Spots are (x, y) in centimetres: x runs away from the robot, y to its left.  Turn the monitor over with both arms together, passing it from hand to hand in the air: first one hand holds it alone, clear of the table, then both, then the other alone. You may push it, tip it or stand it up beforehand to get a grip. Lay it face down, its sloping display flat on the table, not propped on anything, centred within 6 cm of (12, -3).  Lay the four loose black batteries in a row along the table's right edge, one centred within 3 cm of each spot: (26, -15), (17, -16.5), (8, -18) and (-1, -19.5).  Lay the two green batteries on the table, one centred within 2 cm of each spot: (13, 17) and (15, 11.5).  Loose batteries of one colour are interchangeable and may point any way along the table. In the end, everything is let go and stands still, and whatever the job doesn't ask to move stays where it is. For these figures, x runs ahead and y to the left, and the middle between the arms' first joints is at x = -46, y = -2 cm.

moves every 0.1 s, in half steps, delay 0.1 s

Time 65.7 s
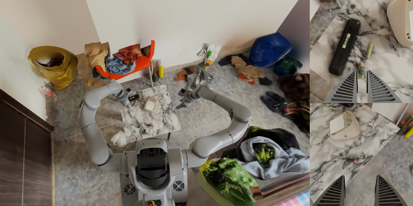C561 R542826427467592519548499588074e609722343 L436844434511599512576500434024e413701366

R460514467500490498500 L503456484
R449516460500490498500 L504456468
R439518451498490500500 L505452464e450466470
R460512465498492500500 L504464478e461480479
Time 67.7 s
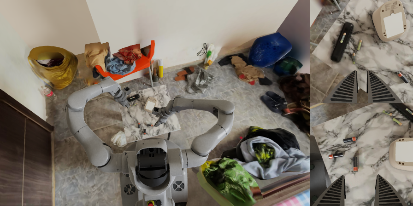C561 R494836392465593507517499599074e595732358 L437826423511599513576500435024e400688357

R462510467500492500500 L502498498
R451512460498490500500 L502498498
R445512454498490500500
R460510467500492498500
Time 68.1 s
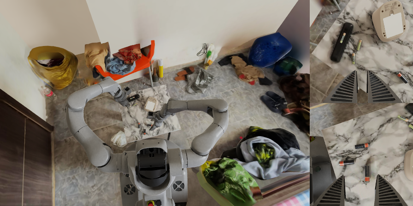C561 R485838385465594504511500599074e588735362 L437825423511599512576500435024e400687357

R470508474498492498500
R472508478498492500500
R474506478498492500500
R479506482500494500500
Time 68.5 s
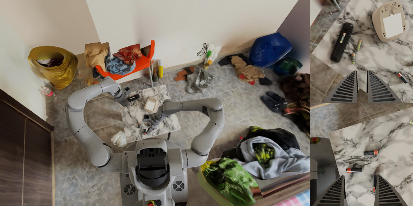C561 R479840380465594502506500600074e583737365 L437825423511599512576500435024e400687357

R485506487500494498500
R491504491
R492504493
R492504493500496500500
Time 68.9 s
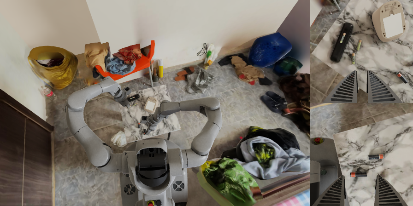C561 R476840378466594501502500600074e579737366 L437825423511599512576500435024e400687357

R493502491
R490502493
R490502493500496500500
R494502494
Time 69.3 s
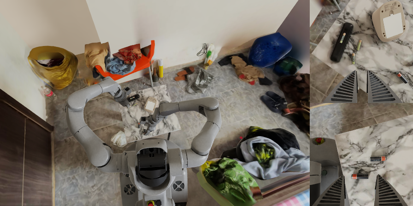C561 R474841376466594500500500600074e578738367 L437825423511599512576500435024e400687357

hold
hold
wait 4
R498514502
R496526502
